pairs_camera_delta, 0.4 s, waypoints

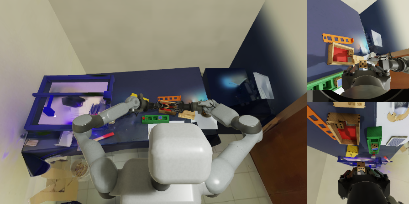R 113 36 1353, -90 0 43, -19 90 -40, 27. L 91 34 1352, 80 6 59, 59 -22 -78, 28. Camera 1347, -1 -50 -86

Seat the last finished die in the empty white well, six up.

R: position x=+0 y=-3 z=-3 rotation rx=-0.2 ry=+0.0 rz=+0.0 grip=-27 | L: position x=+0 y=+1 z=-1 rotation rx=-0.2 ry=-0.1 rz=+0.1 grip=+17
